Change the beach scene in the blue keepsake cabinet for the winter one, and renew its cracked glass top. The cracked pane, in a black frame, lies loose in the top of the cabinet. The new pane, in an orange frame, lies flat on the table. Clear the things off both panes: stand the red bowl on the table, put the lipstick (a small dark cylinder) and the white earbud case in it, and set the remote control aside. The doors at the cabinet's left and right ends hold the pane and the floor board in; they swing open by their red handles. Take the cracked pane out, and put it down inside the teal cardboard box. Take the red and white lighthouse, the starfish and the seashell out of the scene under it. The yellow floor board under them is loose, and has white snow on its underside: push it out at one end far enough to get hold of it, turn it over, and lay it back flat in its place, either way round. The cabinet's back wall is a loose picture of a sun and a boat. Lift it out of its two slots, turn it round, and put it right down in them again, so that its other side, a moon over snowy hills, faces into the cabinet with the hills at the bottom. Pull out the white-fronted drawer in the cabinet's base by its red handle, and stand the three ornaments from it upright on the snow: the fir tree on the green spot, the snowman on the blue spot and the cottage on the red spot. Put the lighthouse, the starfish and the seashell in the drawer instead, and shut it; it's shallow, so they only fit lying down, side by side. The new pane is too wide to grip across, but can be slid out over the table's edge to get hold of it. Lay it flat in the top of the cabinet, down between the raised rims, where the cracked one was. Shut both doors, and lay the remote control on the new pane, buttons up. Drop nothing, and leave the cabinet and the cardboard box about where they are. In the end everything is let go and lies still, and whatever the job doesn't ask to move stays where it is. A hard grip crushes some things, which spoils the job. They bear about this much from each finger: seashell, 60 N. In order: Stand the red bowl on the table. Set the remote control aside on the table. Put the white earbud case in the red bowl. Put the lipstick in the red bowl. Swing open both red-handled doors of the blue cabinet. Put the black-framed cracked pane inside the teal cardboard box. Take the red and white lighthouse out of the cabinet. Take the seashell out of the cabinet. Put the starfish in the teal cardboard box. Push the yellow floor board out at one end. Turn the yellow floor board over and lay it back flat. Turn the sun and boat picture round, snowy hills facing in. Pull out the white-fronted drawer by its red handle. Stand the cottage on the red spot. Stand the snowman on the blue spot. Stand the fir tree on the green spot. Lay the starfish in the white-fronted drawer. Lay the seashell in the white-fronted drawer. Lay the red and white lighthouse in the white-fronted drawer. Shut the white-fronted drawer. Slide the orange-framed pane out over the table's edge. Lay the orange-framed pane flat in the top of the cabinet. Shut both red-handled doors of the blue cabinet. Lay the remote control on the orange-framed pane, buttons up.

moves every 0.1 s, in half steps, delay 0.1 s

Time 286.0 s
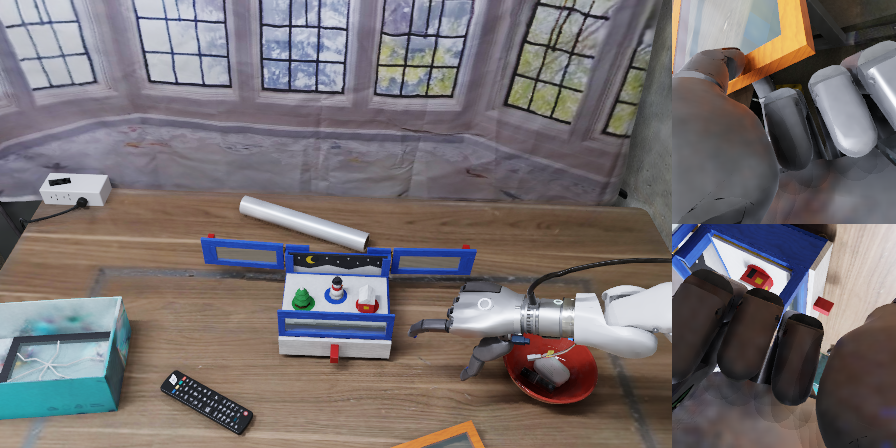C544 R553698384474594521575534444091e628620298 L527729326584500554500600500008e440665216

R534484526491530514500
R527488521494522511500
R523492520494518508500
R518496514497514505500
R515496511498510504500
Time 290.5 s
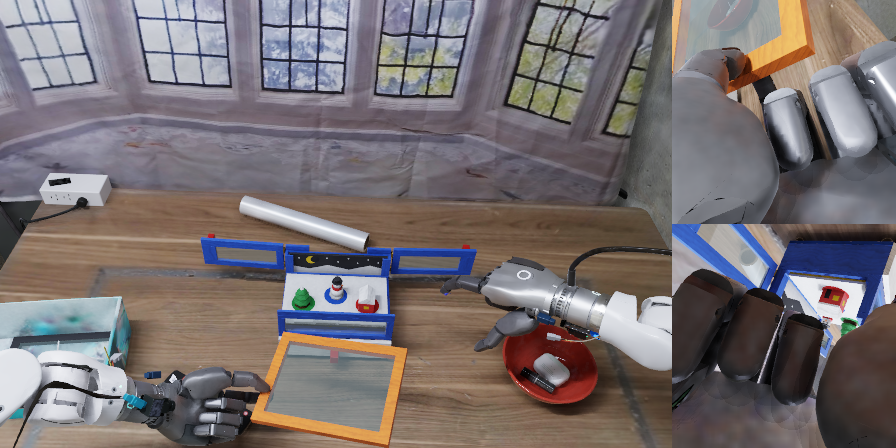C544 R563692394466591522547537420091e631620291 L481691360599489499511599493008e394645272

L481484551500502506495e491462556
L478496554497504508495
L473492572495502510495
L490484552
L497484554500498503495e504472547
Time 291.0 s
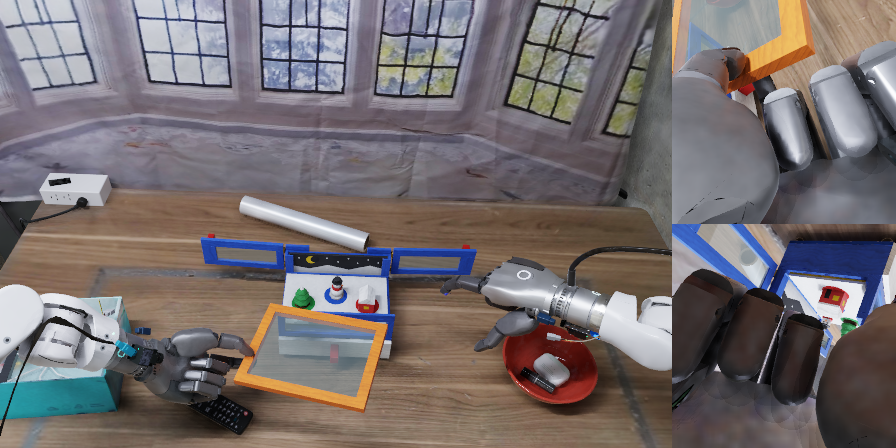C544 R563692394466591522547537420091e631620291 L474689374600495497504599490008e395640287

L498494561498496504495e508468554
L488496574497494508495
L494492551498496504495
L507490550499494501495
L511498560497490503495e517480544
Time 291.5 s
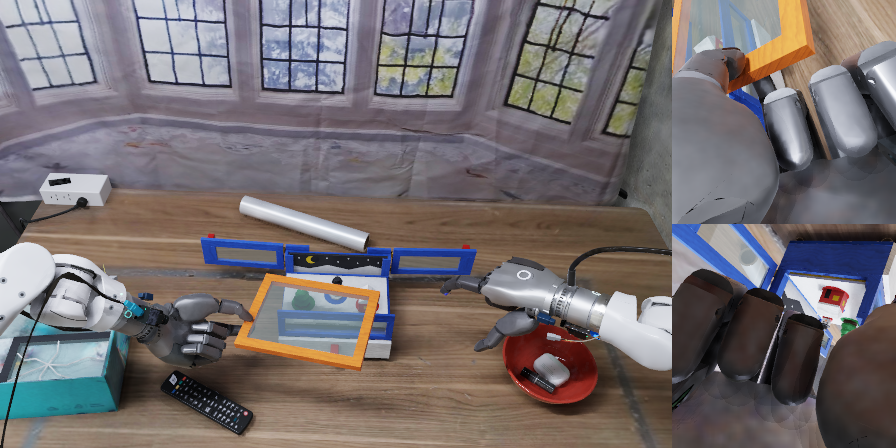C544 R563692394466591522547537420091e631620291 L473687389600499502501599488008e399635300

L511496573498488504495e521474551
L504498547500494506495
L507496544500492503495
L514498546499488501495
L516498548499488501495
